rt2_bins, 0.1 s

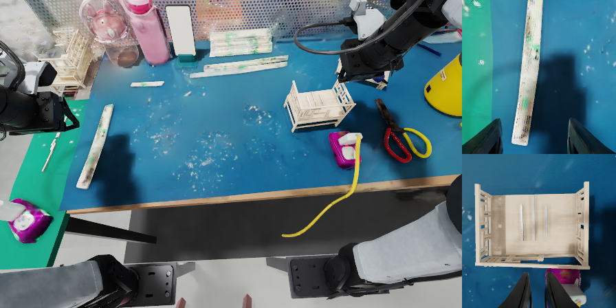R 394 -264 189, 32 4 -95, 11 -99 0, 13. L 317 352 156, 33 1 -94, 5 -100 0, 49. Camera 51 4 543, 42 -2 -91, -4 -100 0

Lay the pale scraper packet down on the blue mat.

0 128 128 128 128 128 128 223 128 128 128 128 128 128 126
